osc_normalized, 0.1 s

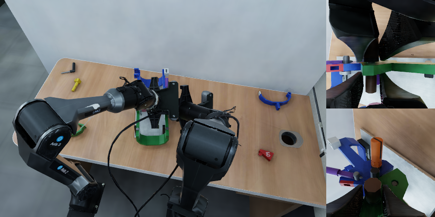R 324 -56 100, 53 64 -56, -62 -15 -77, 27. L 311 -16 105, 50 -16 -85, -86 -19 -47, 23. Camera -178 -117 807, 56 11 -82, 20 -98 1

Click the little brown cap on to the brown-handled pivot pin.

[0.002, 0.014, -0.002, 0.005, 0.000, 0.013, 0.42, -0.001, -0.002, 0.000, 0.000, 0.000, 0.000, 0.53]
